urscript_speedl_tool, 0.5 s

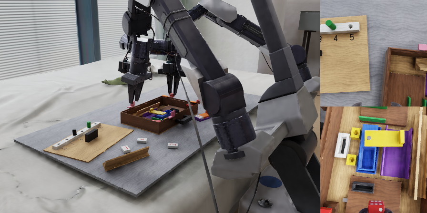R 49 332 1161, -6 99 -11, -87 0 49, 14. L -85 306 990, -16 98 8, 47 0 89, 29. Camera 436, 0 32 95, 100 0 0

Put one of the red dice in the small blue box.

speedl(in_tool([0.058, -0.016, 0.033, -0.02, -0.01, 0.18]), a=5) # right
rq_move(255) # right
speedl(in_tool([0.000, 0.000, 0.000, 0.00, 0.00, 0.00]), a=5) # left
rq_move(176) # left
